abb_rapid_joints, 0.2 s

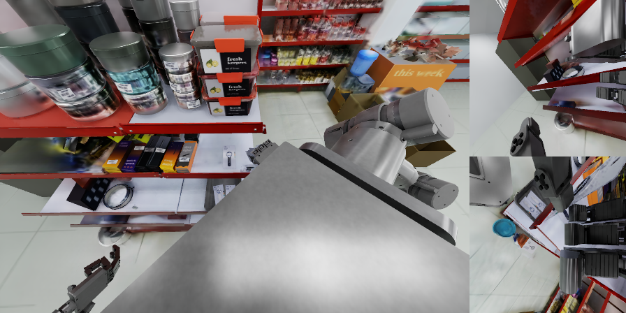R joints -148 62 -149 125 -140 -76 -85, 229 -347 464, 33 -2 -94, -77 57 -28, 0, tips -61 -84 120, -59 -92 115, -31 -91 91, -6 -90 64. L joints -110 -69 -143 2 -42 -70 59, 494 433 183, 85 45 -28, 40 -89 -22, 129, tips -62 47 147, -94 191 126, -74 219 119, -11 105 32. Torso joints 230. Base. Head -45 55. Camera 43 -43 1011, 42 -40 -81, -70 -71 -2
T_ROB_R: MoveAbsJ [-147.6,61.7,-148.9,124.6,-139.7,-76.4,-84.7], vmax, fine, tool0;
T_ROB_R: g_MoveTo 0.0;
T_ROB_R: Set_thumb [-61.3,-83.7,119.7];
T_ROB_R: Set_index [-58.9,-91.7,115.4];
T_ROB_R: Set_middle [-31.4,-91.2,90.6];
T_ROB_R: Set_ring [-5.6,-90.2,64.2];
T_ROB_L: MoveAbsJ [-110.2,-68.8,-143.0,2.4,-41.6,-69.5,59.2], vmax, fine, tool0;
T_ROB_L: g_MoveTo 128.9;
T_ROB_L: Set_thumb [-62.0,47.2,146.6];
T_ROB_L: Set_index [-94.2,191.0,126.2];
T_ROB_L: Set_middle [-73.7,218.9,119.2];
T_ROB_L: Set_ring [-11.2,104.7,32.0];
Set_torso [230.0];
Set_base [0.0,0.0,0.0];
Set_head [-44.9,54.9];

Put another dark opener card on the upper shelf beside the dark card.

T_ROB_R: MoveAbsJ [-147.3,60.0,-147.8,126.6,-136.9,-75.5,-84.4], vmax, fine, tool0;
T_ROB_R: Set_thumb [-61.4,-84.1,119.2];
T_ROB_R: Set_index [-58.8,-91.2,114.8];
T_ROB_R: Set_ring [-5.6,-90.1,63.9];
T_ROB_L: g_MoveTo 129.0;
T_ROB_L: Set_thumb [-61.6,47.1,146.6];
T_ROB_L: Set_index [-94.6,191.6,126.0];
T_ROB_L: Set_middle [-73.6,218.8,119.3];
T_ROB_L: Set_ring [-11.1,104.7,32.2];
Set_head [-44.8,54.9];
